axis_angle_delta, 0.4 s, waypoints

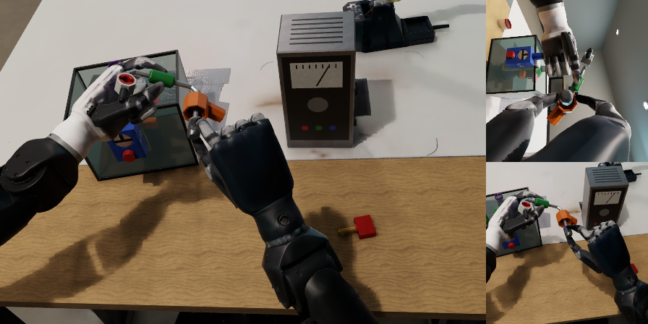R 413 21 261, 54 84 -1, 8 -3 100, 20, tips -19 78 180, -21 125 189, -26 87 129, -44 91 126, -64 96 121. L 486 82 281, 12 -94 31, 99 14 7, 17, tips 10 99 157, 9 149 162, 19 114 109, 37 109 105, 54 114 103. Camera 12 -189 710, 60 23 -76, 19 -97 -14

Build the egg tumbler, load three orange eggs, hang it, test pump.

right position: -0.9 -1.4 -0.2; rotation: -0.32 0.94 0.14 0.7; gripper: 2.6; thumb: 0.0 0.0 0.0; index: 0.0 -0.1 0.0
left position: 0.2 0.3 0.1; rotation: -0.07 -0.04 1.00 0.6; gripper: 0.0; thumb: 0.0 0.0 0.0; index: 0.0 0.0 0.0; ring: 0.0 0.0 0.0
